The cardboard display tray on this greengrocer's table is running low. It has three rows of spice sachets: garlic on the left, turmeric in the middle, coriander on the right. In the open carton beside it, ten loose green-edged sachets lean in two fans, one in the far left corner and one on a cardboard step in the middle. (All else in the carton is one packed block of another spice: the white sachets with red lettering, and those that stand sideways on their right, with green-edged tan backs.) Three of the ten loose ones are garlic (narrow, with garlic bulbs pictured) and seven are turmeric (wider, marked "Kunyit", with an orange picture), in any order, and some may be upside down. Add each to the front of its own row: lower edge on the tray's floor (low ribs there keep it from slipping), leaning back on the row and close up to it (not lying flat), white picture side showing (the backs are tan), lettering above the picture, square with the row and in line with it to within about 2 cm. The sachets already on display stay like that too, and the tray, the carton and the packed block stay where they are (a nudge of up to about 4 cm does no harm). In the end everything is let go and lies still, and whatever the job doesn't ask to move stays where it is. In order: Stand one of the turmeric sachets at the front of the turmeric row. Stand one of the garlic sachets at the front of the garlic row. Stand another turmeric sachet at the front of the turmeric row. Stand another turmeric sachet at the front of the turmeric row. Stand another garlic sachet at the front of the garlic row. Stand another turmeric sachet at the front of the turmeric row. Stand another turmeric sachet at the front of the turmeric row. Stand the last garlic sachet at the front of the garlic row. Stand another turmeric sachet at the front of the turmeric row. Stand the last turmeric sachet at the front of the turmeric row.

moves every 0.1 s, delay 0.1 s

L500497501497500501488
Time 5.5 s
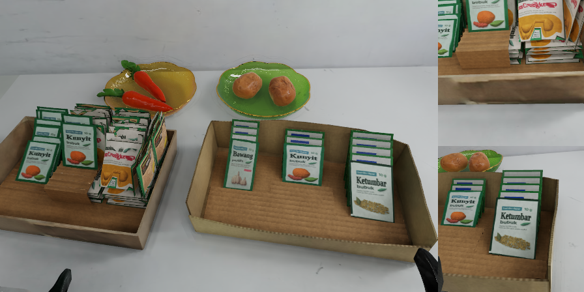C546 R572598293493527596600508505100 L430604291506536593599510490100

L501494503493500501488
L502485512487500502494
L504476520482501502500
L503471542480501500500
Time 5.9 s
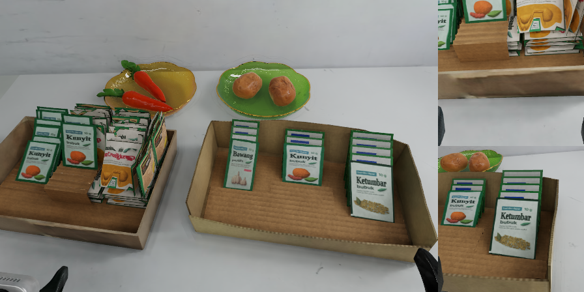C546 R572598293493527596600508505100 L431602293505547588599511488089

L502470559478501499500
L496479582480502498500
L492486597483503496500
L485502601486502495500
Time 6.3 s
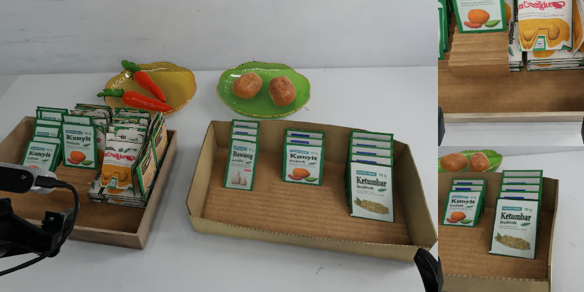C546 R572598293493527596600508505100 L431594313506568573598508484089

L480512600489502494500
L481518578493501495500
L484515558496501496500
L492508531499500497500
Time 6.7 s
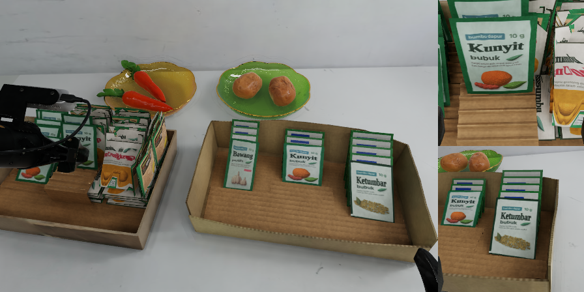C546 R572598293493527596600508505100 L425599343511577563598501481089

L497502515
L500499505
L499497503
L499497503
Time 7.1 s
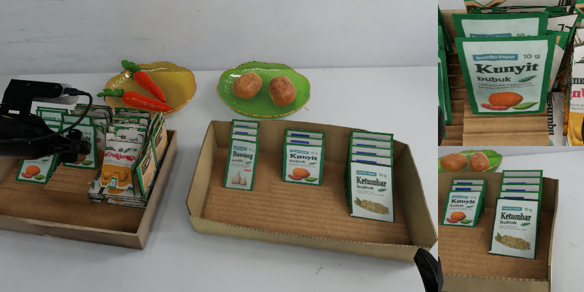C546 R572598293493527596600508505100 L424602347513577562598499481089

L499497503
L499497503
L499497503
L499497503
L499497503
L500498502
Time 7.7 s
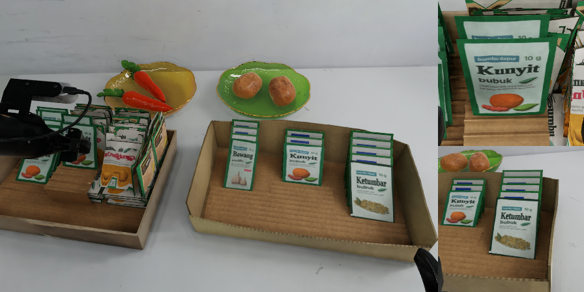C546 R572598293493527596600508505100 L424601348513577562598499482089

hold
hold
hold
L500510504
L499520509501499501500
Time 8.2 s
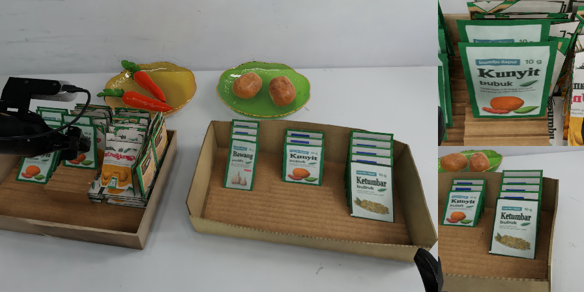C546 R572598293493527596600508505100 L424601348513577563598498482089

L498530513501498501500
L497536516502496502500
L499532512501497502500
L500525508
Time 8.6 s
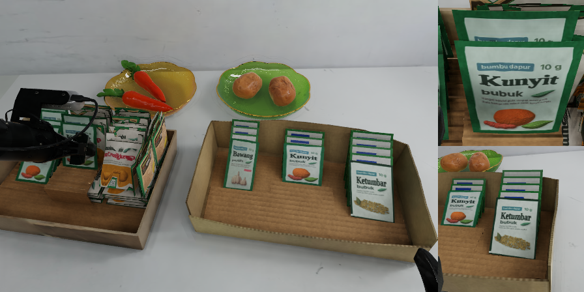C546 R572598293493527596600508505100 L423610353512576564599499484089

L501513504
L501507501
L502504498
L502503498
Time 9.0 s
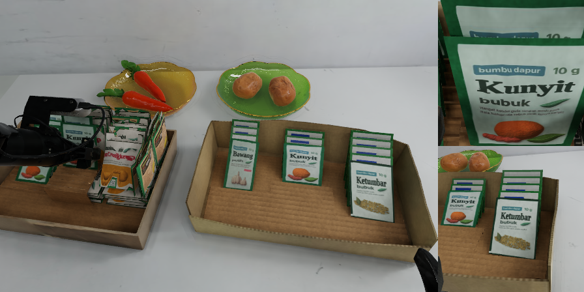C546 R572598293493527596600508505100 L422614355510576564599499485089

L502503498
L501503498
L501503498
L501503498
L501503498
L501503498
L501503498
L501503498
L501503498
L501503498
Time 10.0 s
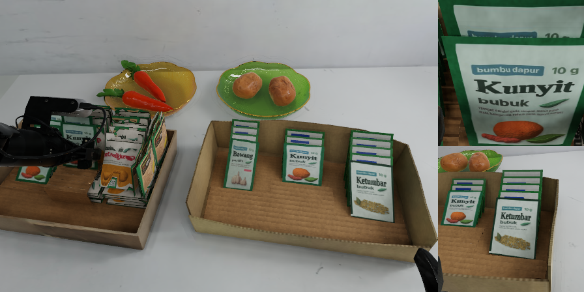C546 R572598293493527596600508505100 L423614355510576564599500485089

L501502498
L501502498
L501502498
L501502498
L501502498
L501502499
hold
hold
hold
L501501499
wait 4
L500501499500500500482
L500501499500500500482
L500500499500500500490
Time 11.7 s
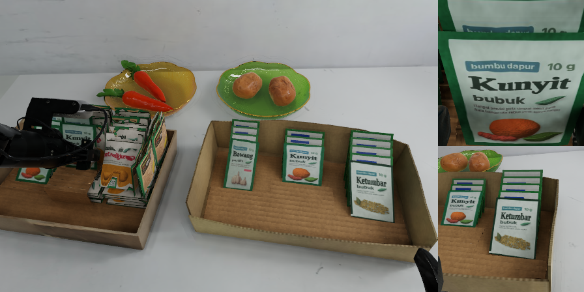C546 R572598293493527596600508505100 L423614354510576564599500485078

hold
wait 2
L500500500500501500506
hold
hold
